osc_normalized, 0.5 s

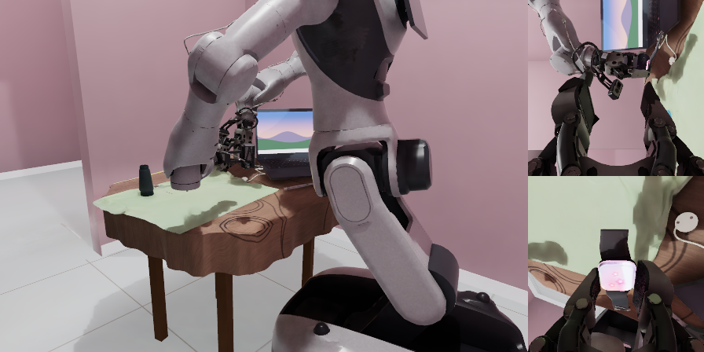R 378 -53 104, 1 29 -96, -5 -96 -29, 36. L 270 137 184, 3 -100 0, 0 0 -100, 49. Camera -357 1076 424, 47 -84 -27, -87 -49 1

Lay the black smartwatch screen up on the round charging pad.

[0.080, -0.072, -0.153, -0.478, -0.051, 0.007, 1.00, 0.000, 0.000, 0.000, 0.000, 0.000, 0.000, 0.18]
